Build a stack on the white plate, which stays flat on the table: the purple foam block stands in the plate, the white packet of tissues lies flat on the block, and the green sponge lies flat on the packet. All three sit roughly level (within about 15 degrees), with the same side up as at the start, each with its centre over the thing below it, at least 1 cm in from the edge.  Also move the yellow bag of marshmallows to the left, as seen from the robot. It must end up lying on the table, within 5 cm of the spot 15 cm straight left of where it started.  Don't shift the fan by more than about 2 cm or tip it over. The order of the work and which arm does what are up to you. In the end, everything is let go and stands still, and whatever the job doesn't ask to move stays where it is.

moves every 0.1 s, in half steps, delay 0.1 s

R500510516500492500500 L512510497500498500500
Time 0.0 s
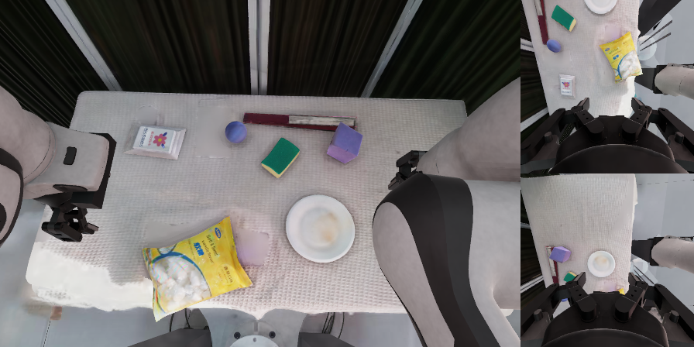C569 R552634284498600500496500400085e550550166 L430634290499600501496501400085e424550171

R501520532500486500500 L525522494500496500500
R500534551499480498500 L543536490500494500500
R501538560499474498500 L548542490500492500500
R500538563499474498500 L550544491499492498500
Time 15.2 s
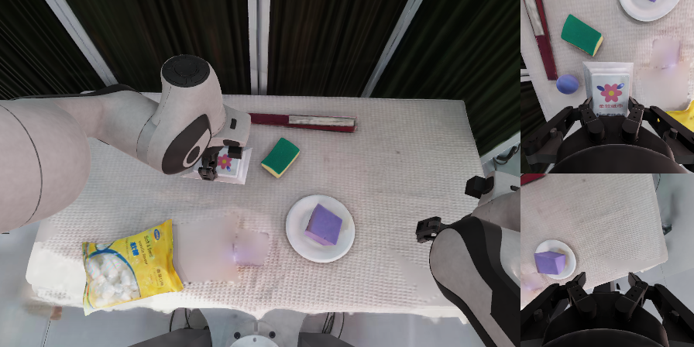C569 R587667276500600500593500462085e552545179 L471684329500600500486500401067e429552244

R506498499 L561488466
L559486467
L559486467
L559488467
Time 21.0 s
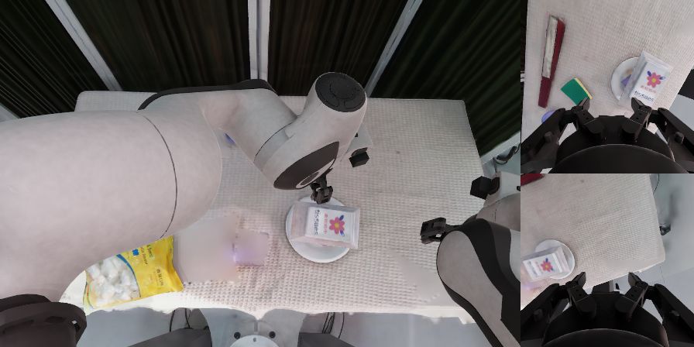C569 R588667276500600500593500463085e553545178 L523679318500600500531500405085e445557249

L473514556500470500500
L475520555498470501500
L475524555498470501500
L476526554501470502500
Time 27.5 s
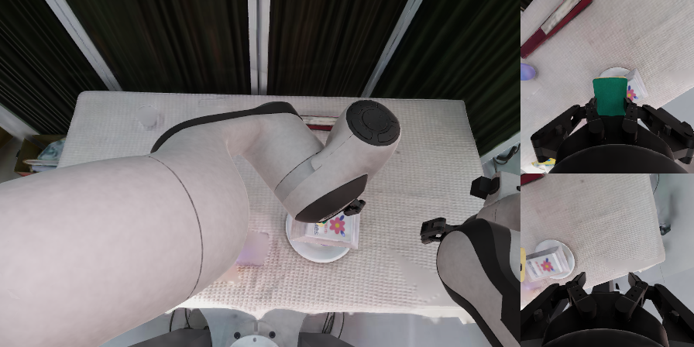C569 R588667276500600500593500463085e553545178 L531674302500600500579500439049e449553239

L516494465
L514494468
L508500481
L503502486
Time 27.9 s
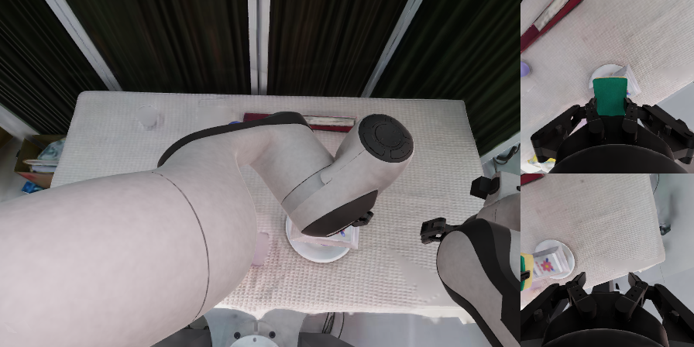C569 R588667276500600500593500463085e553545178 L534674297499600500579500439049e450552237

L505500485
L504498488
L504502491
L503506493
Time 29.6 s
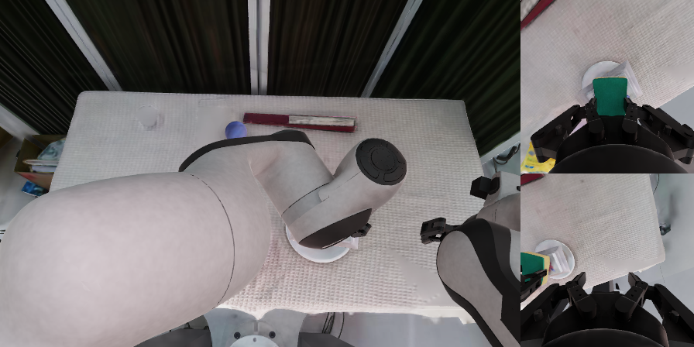C569 R588667276500600500593500463085e553545178 L535684293500600500579500439049e453555240

L501502502500500500536
L501502502500500500528
L502502499500500500518
L502502499500500500509
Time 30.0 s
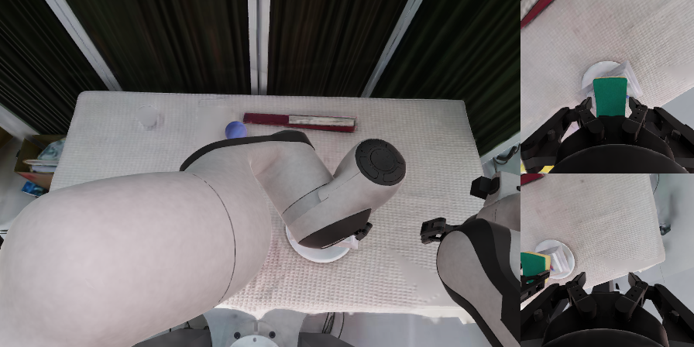C569 R588667276500600500593500463085e553545178 L535684293499600500579500439080e453555240

L500486500
L498470501
L493448497
L492440491
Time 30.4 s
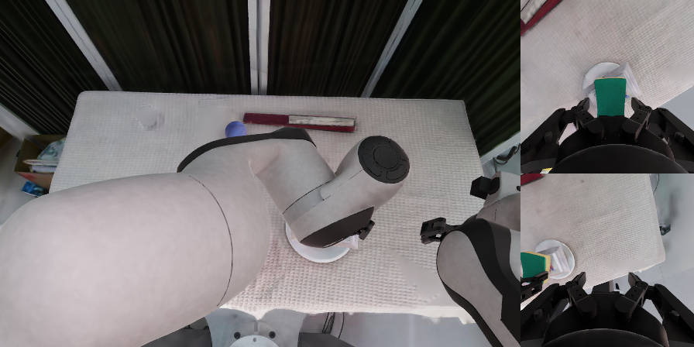C569 R588667276500600500593500463085e553545178 L535680294500600500579501439085e452554239

L488438488
L486442485
L486446485
L486448485
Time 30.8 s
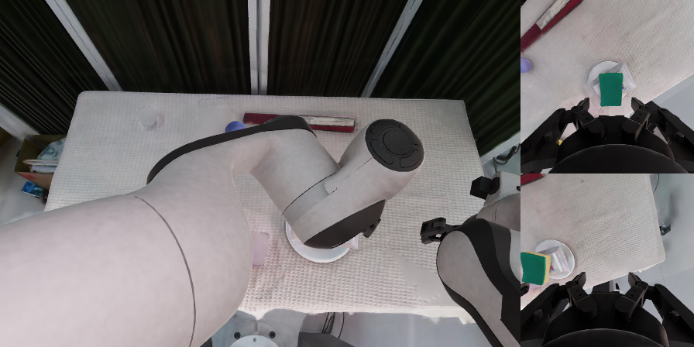C569 R588667276500600500593500463085e553545178 L533668292499600500579501439085e448549231

L488456488
L489462490
L492472491
L495476491
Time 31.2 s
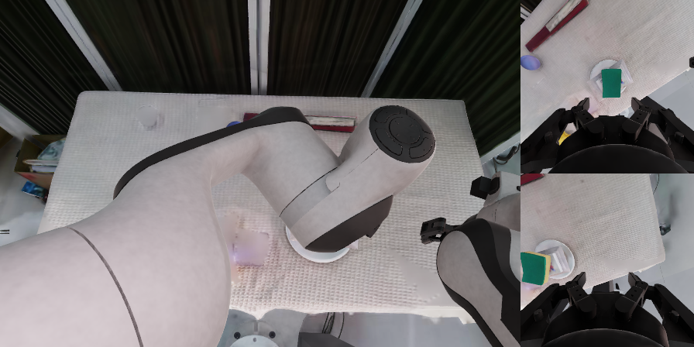C569 R588667276500600500593500463085e553545178 L531659291499600500579501439085e445547225

L496488493
L497496495
L498502497
hold
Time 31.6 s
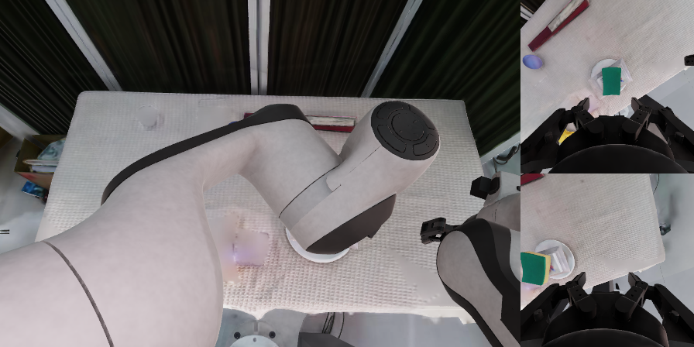C569 R588667276500600500593500463085e553545178 L531657290499600500579501439085e444546223

hold
hold
hold
hold
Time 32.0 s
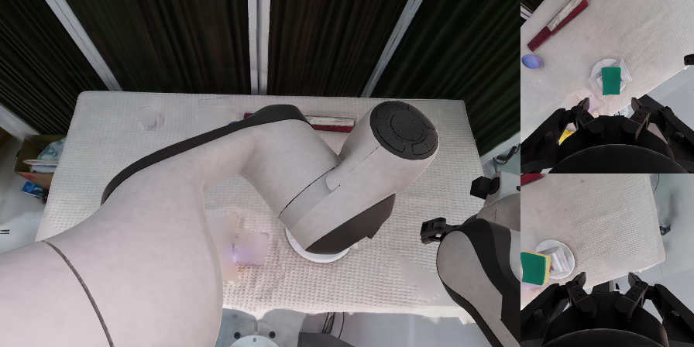C569 R588667276500600500593500463085e553545178 L531657290499600500579500439085e444546223

hold
hold
hold
hold
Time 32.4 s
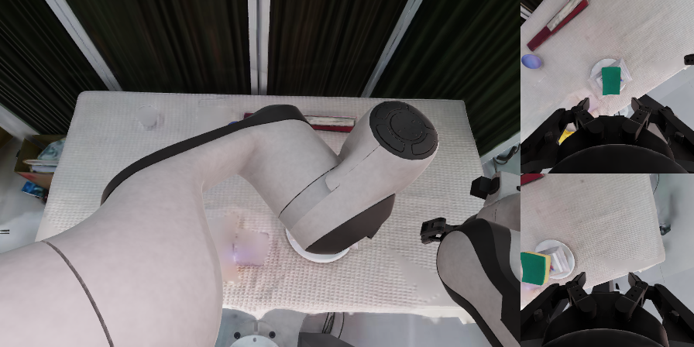C569 R588667276500600500593500463085e553545178 L531657290499600500579500439085e444546223

hold
hold
hold
hold
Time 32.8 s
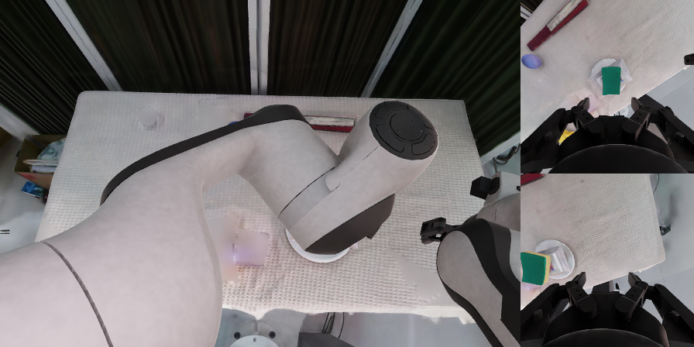C569 R588667276500600500593500463085e553545178 L531657290500600500579500439085e444546223

hold
hold
hold
hold
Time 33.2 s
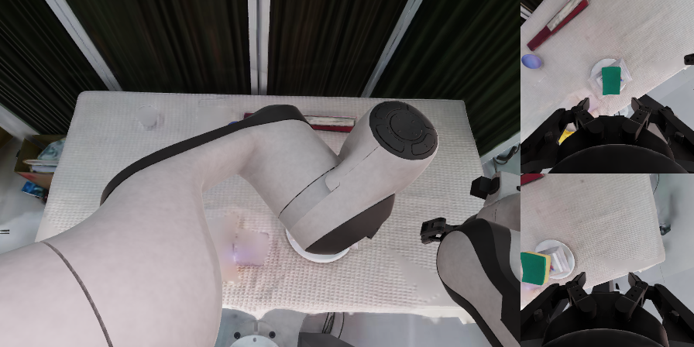C569 R588667276500600500593500463085e553545178 L531657290500600500579500439085e444546223

done
